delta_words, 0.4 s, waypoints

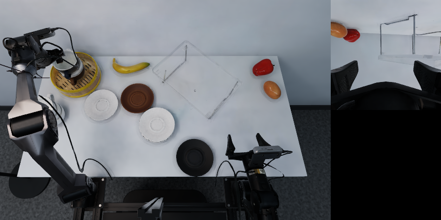R 291 737 186, -2 31 95, -100 4 -4, 100. L -459 688 484, -17 91 38, -93 -1 -38, 61. Camera 881, 0 93 37, 100 0 0

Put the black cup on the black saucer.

R right 0 tipaway 0 open 1 L left 2 down 2 away 1 tipaway 0 close 2
